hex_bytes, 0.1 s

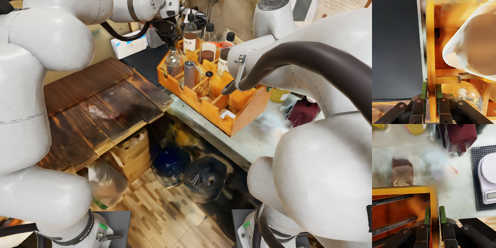R 300 492 621, 29 92 26, 67 0 -75, 12. L -63 495 904, 25 94 22, 67 -1 -74, 12. Camera 683, 0 75 66, 100 0 0

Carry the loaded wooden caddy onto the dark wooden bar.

8057C27F58228087BAFFB7997E27D880F7FB7C1FF7
